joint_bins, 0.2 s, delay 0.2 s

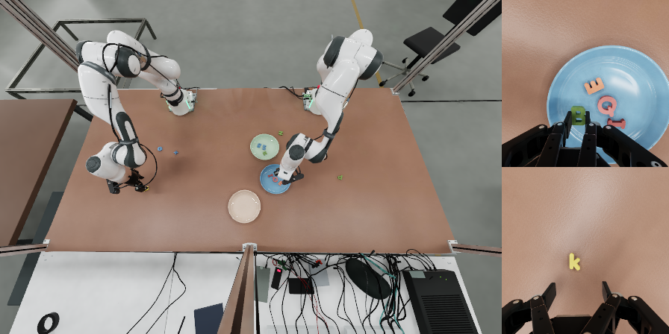R joints -2 30 -10 -110 7 140 44, 613 -650 62, -1 -1 -100, -86 -51 1, 74. L joints -23 33 -7 -109 5 141 -54, 546 215 41, -1 -2 -100, 36 -93 2, 24. Camera 854 30 1051, -33 -1 -94, 0 100 -1

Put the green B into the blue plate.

127 133 128 132 129 128 128 213 128 129 128 128 128 129 128 0
